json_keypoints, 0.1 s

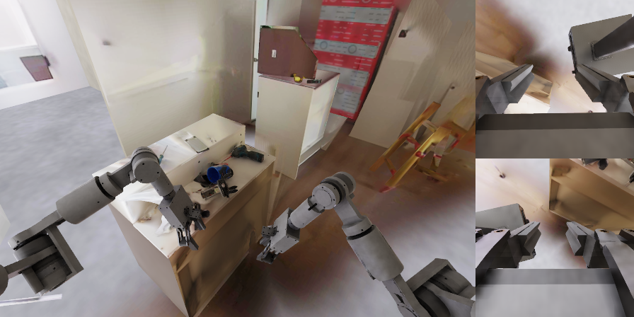R 521 -85 200, 17 34 -93, 96 -25 9, 42. L 558 131 216, -6 -33 -94, -98 20 0, 65. Base. Camera 103 1 899, 80 0 -60, 0 -100 0
{"right": {"points": [500.8, -125.6, 311.1, 491.5, -77.4, 197.3, 550.8, -92.8, 202.6]}, "left": {"points": [565.0, 171.2, 329.4, 516.0, 139.6, 216.3, 599.0, 123.1, 216.6]}, "base": [0.0, 0.0, 0.000]}

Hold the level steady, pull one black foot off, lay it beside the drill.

{"right": {"points": [500.8, -125.6, 311.1, 491.7, -77.5, 197.3, 550.5, -92.8, 202.5]}, "left": {"points": [564.9, 171.3, 329.5, 515.8, 139.7, 216.4, 599.1, 123.1, 216.8]}, "base": [8.0, -5.8, 0.009]}
